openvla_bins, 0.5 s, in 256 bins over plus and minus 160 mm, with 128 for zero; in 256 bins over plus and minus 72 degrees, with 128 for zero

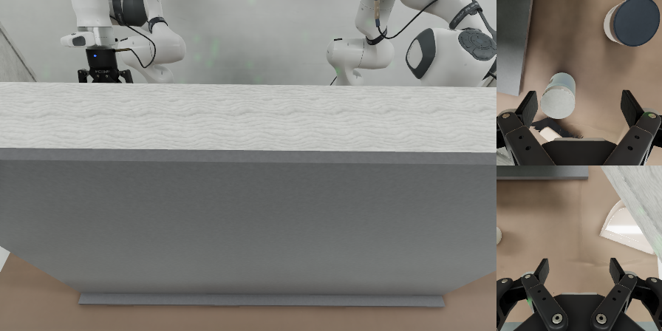R -417 -182 893, -1 91 42, -100 -1 0, 87. L 381 -10 792, -7 60 80, -26 -78 57, 88. Camera 879, 1 -60 -80

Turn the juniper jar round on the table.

128 128 128 128 128 128 255 155 165 177 127 166 144 255
